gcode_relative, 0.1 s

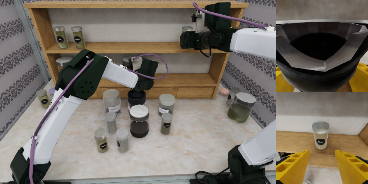R 433 -242 330, 95 5 -30, 5 -100 1, 62. L 515 15 141, 91 36 -19, 36 -93 -2, 92. Camera -229 12 530, 82 -3 -57, -4 -100 0

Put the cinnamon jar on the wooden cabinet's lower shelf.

T1 G91 G1 X0.0 Y0.0 Z0.0 A0.0 B0.0 C0.0 S61.9
T2 G91 G1 X0.0 Y-0.1 Z0.4 A0.0 B0.0 C0.0 S92.8
